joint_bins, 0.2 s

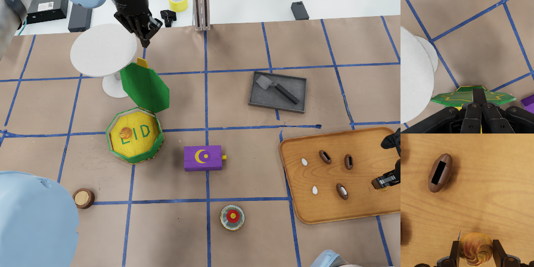R joints 48 -93 141 -139 -89 -59, 345 -504 41, 0 0 -100, 31 -95 0, 40. L joints -98 -120 -59 -90 90 19, 686 148 277, 0 0 -100, -45 -89 0, 0. Camera 180 -19 796, 41 4 -91, -2 -100 -5

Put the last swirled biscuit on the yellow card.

153 121 125 138 127 153 46 128 128 128 128 128 128 0
